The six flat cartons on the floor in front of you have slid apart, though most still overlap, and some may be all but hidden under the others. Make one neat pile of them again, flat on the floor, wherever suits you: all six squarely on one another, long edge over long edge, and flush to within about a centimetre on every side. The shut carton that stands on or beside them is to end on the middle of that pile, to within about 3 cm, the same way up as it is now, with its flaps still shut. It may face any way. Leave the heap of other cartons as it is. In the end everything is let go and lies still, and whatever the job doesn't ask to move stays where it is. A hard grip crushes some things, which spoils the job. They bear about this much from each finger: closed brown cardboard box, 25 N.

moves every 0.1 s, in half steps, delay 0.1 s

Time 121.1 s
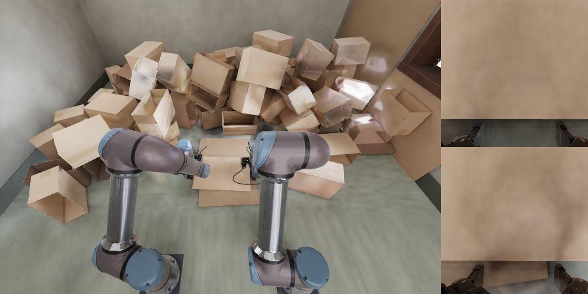C548 R547759421501600509507491599087 L444760427500600508493508401088

R499508496 L502506500
R499506496 L502504500
R499506496
R498504498
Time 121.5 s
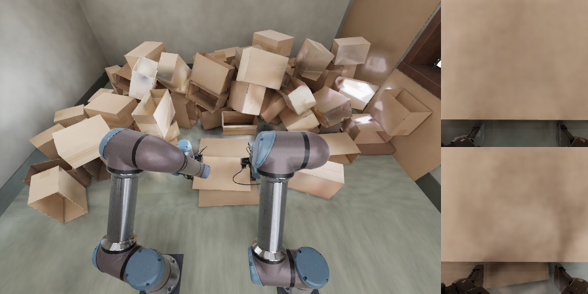C548 R547760421501600509507491599087 L444760427500600509493509401088

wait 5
R498498502 L504498501
R494498501 L506498499
R491498502 L508498500
R489498502 L510500500
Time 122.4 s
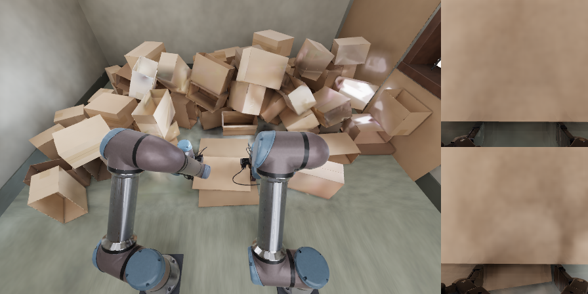C548 R546760420501600508507492599087 L445761427500600509493509401088

R489498502 L512498500
R489500502 L512498500
R491500502 L508498500
R493500503 L508500500
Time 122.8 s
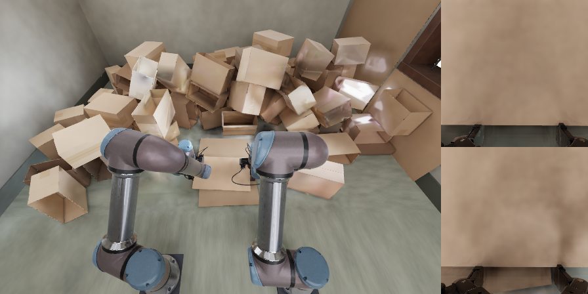C548 R545760420501600508507492599087 L446761427500600509494509401088

R493492503 L508492500498500498500
R494486501498498502500 L508486500494500499500
R494474501491498502500 L509474498490500498500
R494462501489498502500 L509462498488500500500
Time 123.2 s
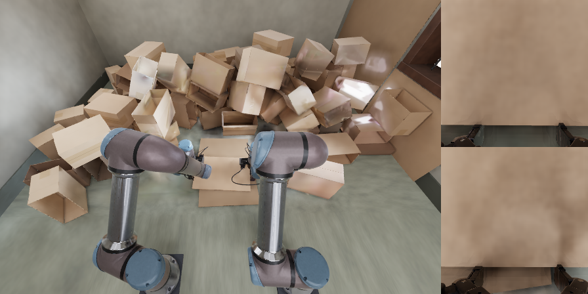C548 R545760420501600507507493600087 L446760427499600507494507400088

R493454503485500503500 L508452500486500499500
R493454503485500503500 L508452500486502499500
R494464501489500502500 L510462502490502498500
R494474501493500503500 L510474502493502496500
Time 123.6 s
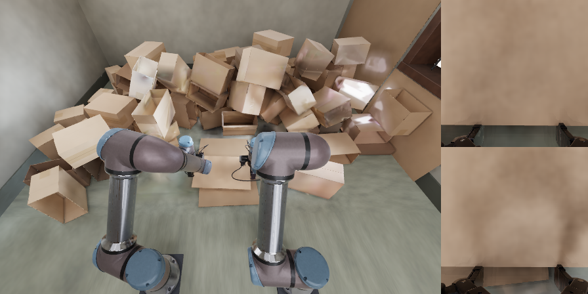C548 R545756420501600502507498600087 L446756426499600502494502400088

R493484503 L510484502
R493490503 L510490502
R493492503 L508492502
R493494505 L508494502
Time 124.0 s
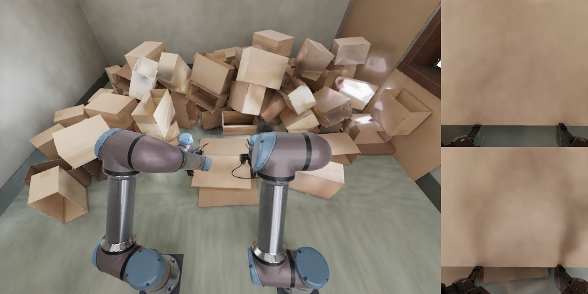C548 R545754420501600499507501600087 L446754426499600500494499400088

R493494505 L508494502
R493494505 L508494502
R493494503 L508494502
R493494503 L508494502
R493496503 L510494502
R493496503 L508494500
R493496503 L508496500
R493496503 L508496500
R493496503 L508496500
R493496503 L510496500
R493496513 L510496510
R495496524 L510496520
R495496534 L512496531
R496498542 L510498539
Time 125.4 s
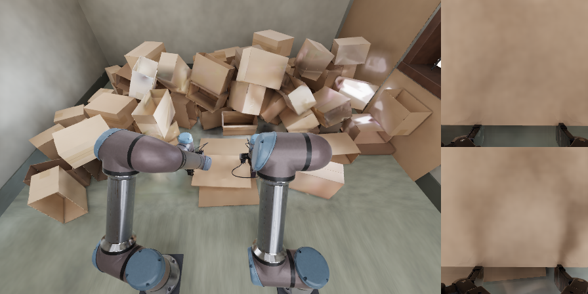C548 R545753422500600499507501600087 L446753428499600500494500400088

R497500546 L512498543
R496500550 L511498545
R496500550 L513498548
R495500552 L513498548
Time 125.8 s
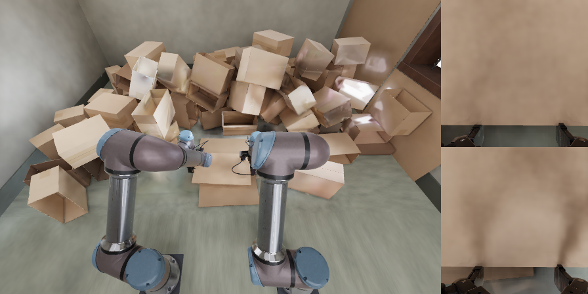C548 R546753426500600499507501600087 L446753432499600500494500400088

R497500553 L513500548
R496500550 L511500547
R496498550 L511500547
R496498550 L511500547
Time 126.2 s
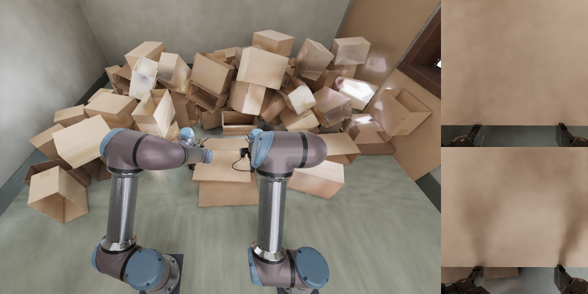C548 R546753432500600499507501600087 L446753438499600500494500400088

R495498552 L513500548
R495500552 L513498548
R497500553 L513498548500500498500
R497500553 L513498548
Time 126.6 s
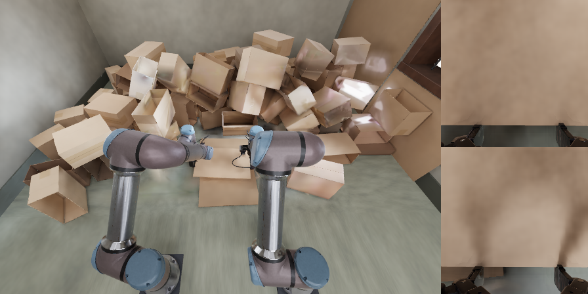C548 R547753438500600499507501600087 L447753444499600500494500400088

R497500553502498500500 L513500548
R496498550 L511500545
R496498550 L511500545
R496498550 L511500545
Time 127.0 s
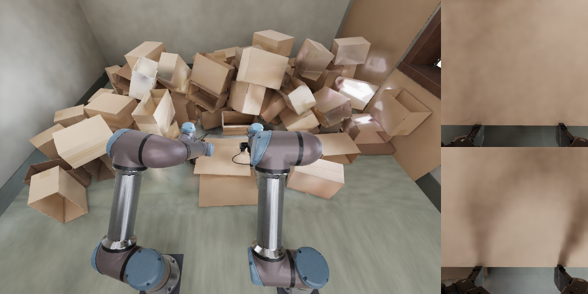C548 R547753444501600500507500600087 L447753450499600500494500400088

R495500552 L511500547
R495500552 L511500547
R495500552 L511500547
R495500552 L511500547
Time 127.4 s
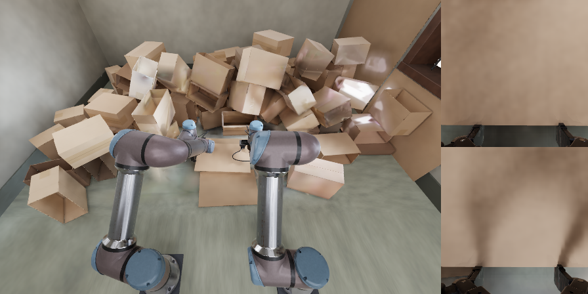C548 R548753450501600500506500600087 L448753456499600500494500400088

R495498552 L511500547
R496498550 L511500545
R496498550 L511500545
R496498550 L511500545
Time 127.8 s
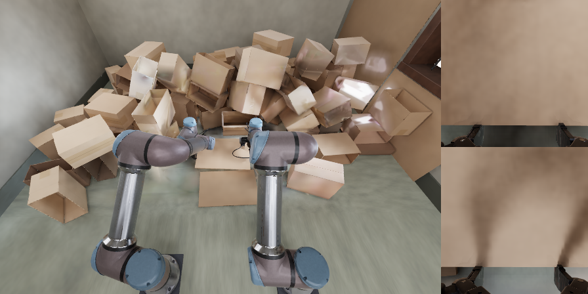C548 R548753456501600500506500600087 L448753462499600500494500400088

R495500552 L511500547498500498500
R495500552500498502500 L511500547
R495500552 L513500548
R496500550 L513500546
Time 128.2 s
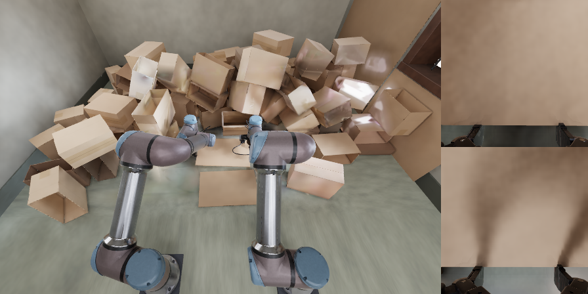C548 R548753462501600500506500600087 L448753467499600500495500400088

R494502548 L512504543
R495506546 L512506543
R495516536 L512516533
R494524527 L512522523
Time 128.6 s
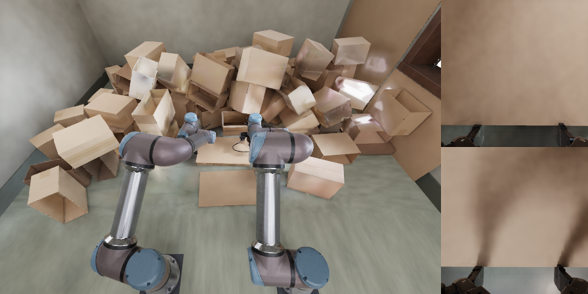C548 R549753468501600499506501600087 L449754473499600500495500400088

R492528517 L509528514
R492530511 L511530506
R493524507 L509524504
R493516505 L510516502
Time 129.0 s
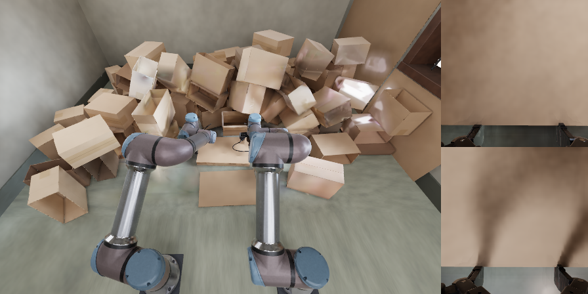C548 R549756469501600499506501600087 L449757475499600499495499400088

R497508504 L504508501
R504504503 L500504500
R508496502 L494496501
R512490500 L490490500
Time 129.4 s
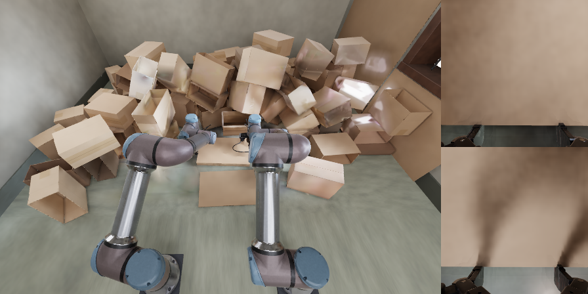C548 R549758470500600499506501600087 L449758475500600500495500400088

R512478500 L487478502
R512466500 L487466502
R512454500 L489454502
R508450500 L491448502
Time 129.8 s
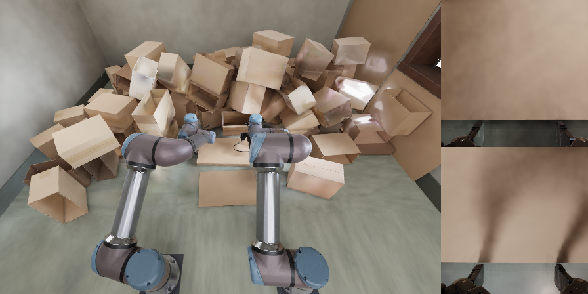C548 R550756470500600499505501600087 L448757475500600499494499400088

R508448502 L493446503
R506454501 L495452503
R506466501 L496464501
R504476503 L498474502
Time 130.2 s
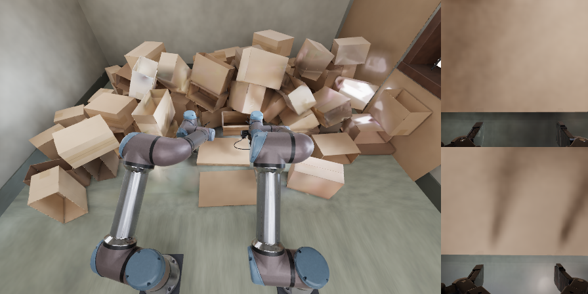C548 R550751469500600499505501600087 L447751475500600499494499400088

R504484503 L498484502
R504488503 L498488502
R504490503 L498492502
R504492503 L498494502
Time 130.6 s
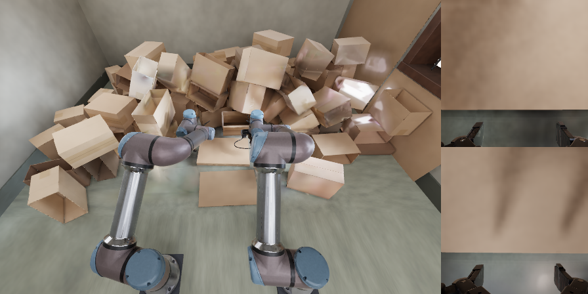C548 R551749469500600499505501600087 L447750475500600499494499400088

R502494502 L498494502
R502496502 L500496502
hold
hold
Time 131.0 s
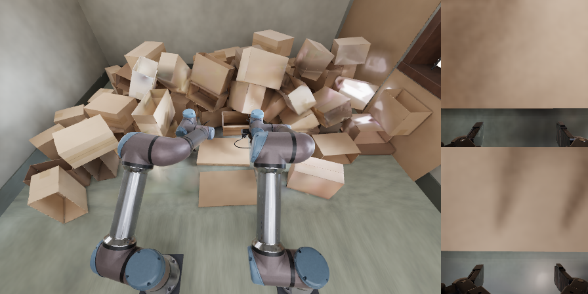C548 R551749470500600499505501600087 L447749475500600499494499400088

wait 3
L502500490
L508498463500498500500
L515492426
L522490380500496502500
L527486340500494502500
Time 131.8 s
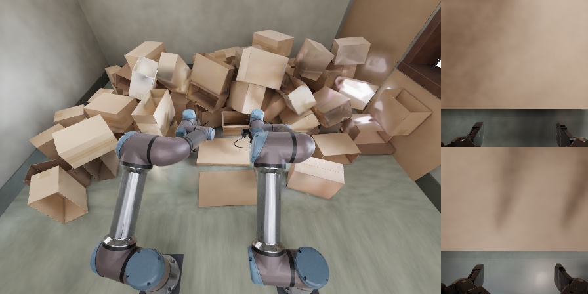C548 R551748470500600500505500600087 L447748471500600500495500400088

L522486311500494502500
L517486299500494500500
L508488310500494500500
L503492345
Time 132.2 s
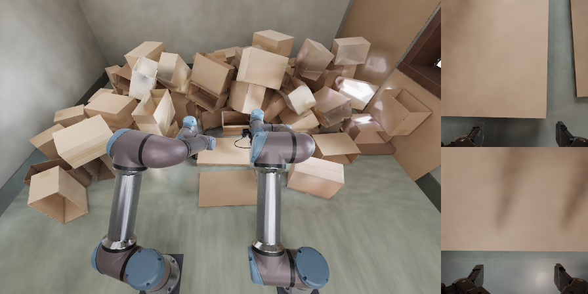C548 R551748470500600500505500600087 L450746448500600500497500400088

L501496394
L501500435
L501500465
L500502482
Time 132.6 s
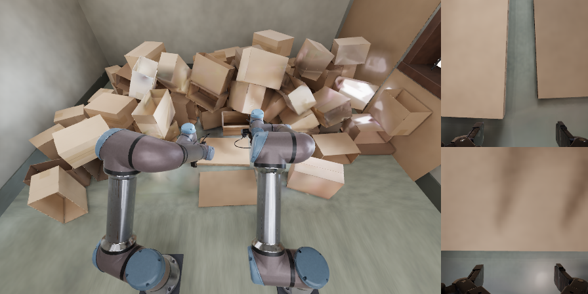C548 R551748470500600500505500600087 L450745436500600500499500400088

L500502490
L501502494
L501502496
hold
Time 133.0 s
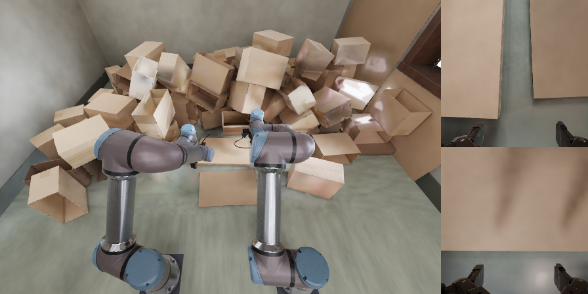C548 R551748470500600500505500600087 L450745435500600500499500400088

hold
L505506485
L514518440500498500500
L524534380500496500500
L529548320500494500500
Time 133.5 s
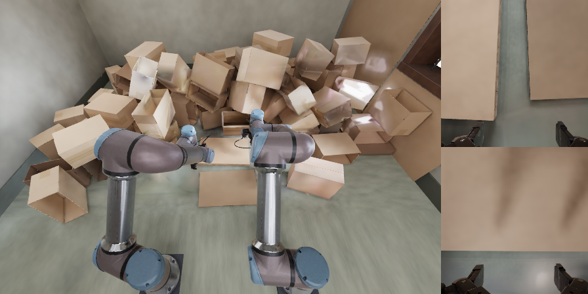C548 R551748470500600500505500600087 L452747431500600500499500400088

L525552278500492500500
L515548268500492500500
L506538303500494500500
L500524361
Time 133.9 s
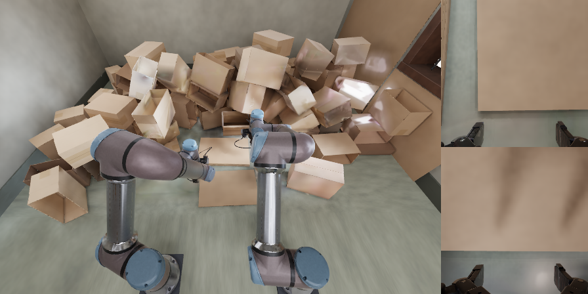C548 R551748470500600500505500600087 L455753405500600500502500400088

L497514416
L497506456
L498502479
L500500492
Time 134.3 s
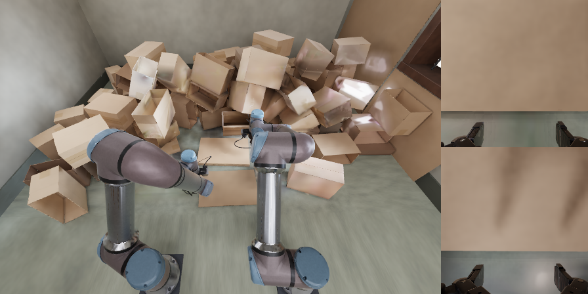C548 R551748470500600500505500600087 L454754395500600500503500400088

hold
hold
hold
hold
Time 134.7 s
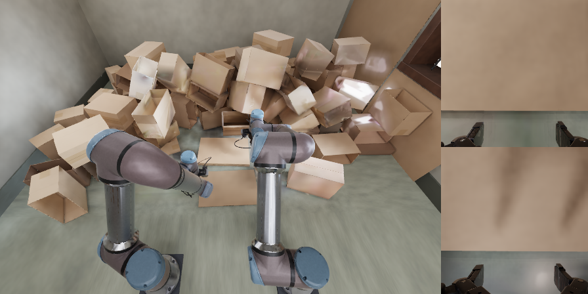C548 R551748470500600500505500600087 L454754394500600500503500400088

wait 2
R501500494
R504504478
R509508455500498500500
R515510426500496500500
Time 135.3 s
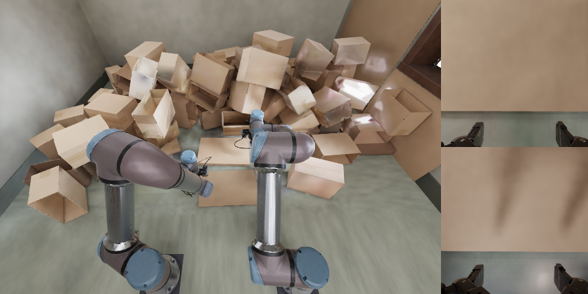C548 R551749469500600499505501600087 L454754395500600500503500400088

R522512394
R524516362500494500500
R524516333502492500500
R523518309502492500500
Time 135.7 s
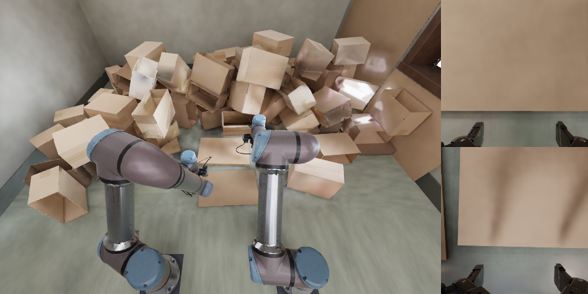C548 R553751455500600499503501600087 L454754395500600500503500400088

R521516290502492500500
R517516279500492500500
R511512278500492500500
R507510287500494500500
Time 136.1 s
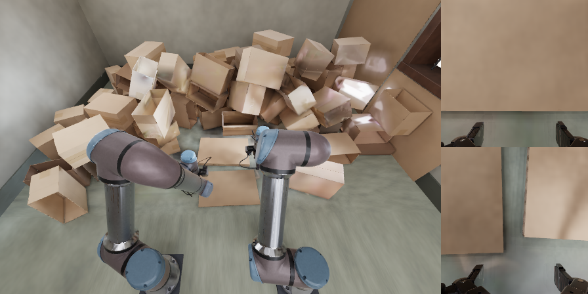C548 R555753433500600500500500600087 L454754395500600500503500400088

R503506305
R501504335500496500500
R501502378
R500500420
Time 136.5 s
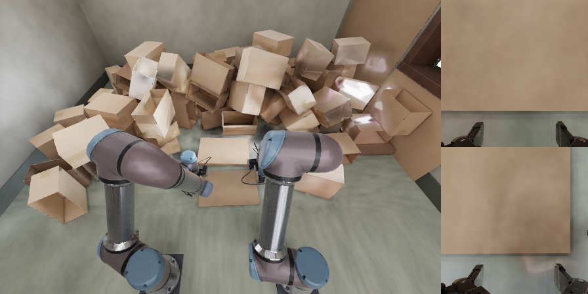C548 R556755410500600499498501600087 L454754395500600500503500400088

R501498453
R501498476
R502498490
R501498496
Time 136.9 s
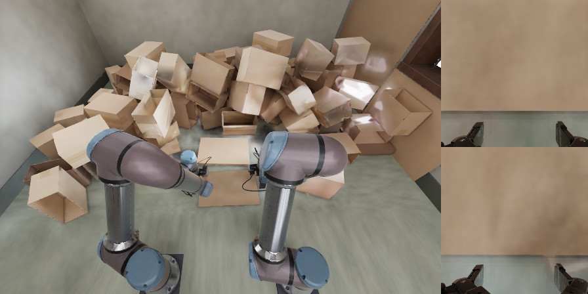C548 R556755402500600499497501600087 L454754395500600500503500400088

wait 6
R500508498 L500508502
R501514496 L499516504
R501516496 L499518506
R502522492 L497522505
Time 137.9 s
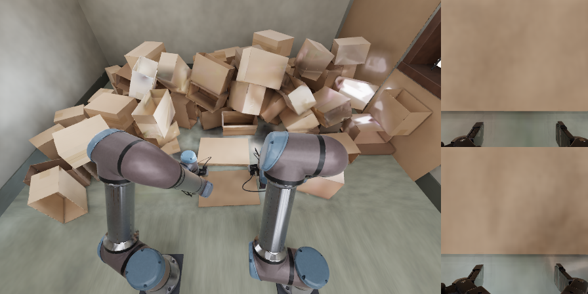C548 R556755402500600500497500600087 L454755395500600500503500400088

R502522492 L496522507
R502522492 L496522507
R502522492 L496522507
R501518494 L497518505
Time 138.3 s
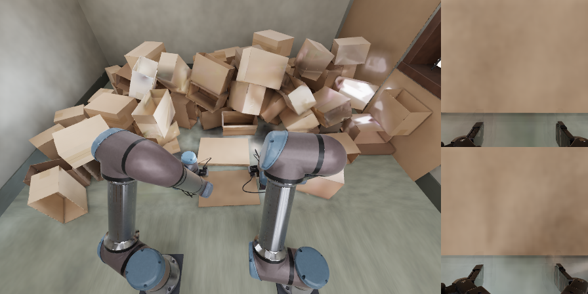C548 R556757401500600500497500600087 L454758396500600500503500400088

R501518494 L499516506
R501518494 L499516504
R501518496 L499516504
R499516496 L499516504
